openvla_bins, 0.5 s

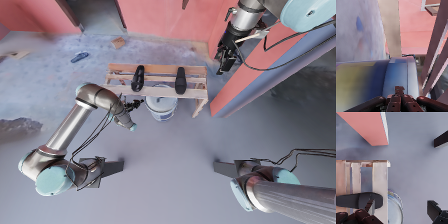R 227 -208 482, 0 38 93, -7 92 -38, 88. L -242 -105 996, 79 -48 36, 13 -45 -88, 0. Camera 1178, -1 -38 -92

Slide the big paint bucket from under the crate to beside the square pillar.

128 128 128 128 128 128 254 130 111 136 131 129 119 0
